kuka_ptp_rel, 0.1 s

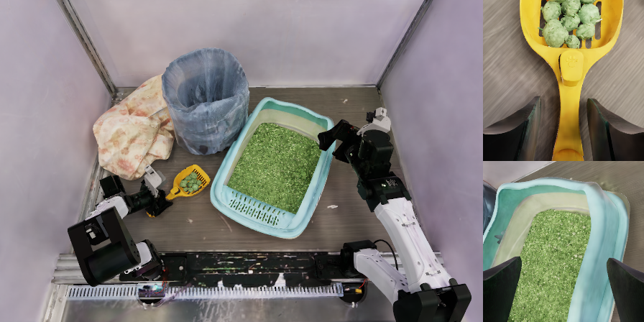R joints 7 52 45 -15 2 29, 320 -250 249, 93 9 -36, -9 -89 -44, 87. L joints 28 75 22 -19 55 66, 235 287 27, 55 -64 -53, -76 -66 2, 44. Camera -154 28 978, 49 0 -87, -1 -100 0

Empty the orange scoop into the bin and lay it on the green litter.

L: PTP_REL {A1 0.14, A2 0.13, A3 0.16, A4 -0.18, A5 0.05, A6 0.23}
L: GRIP(44.6)
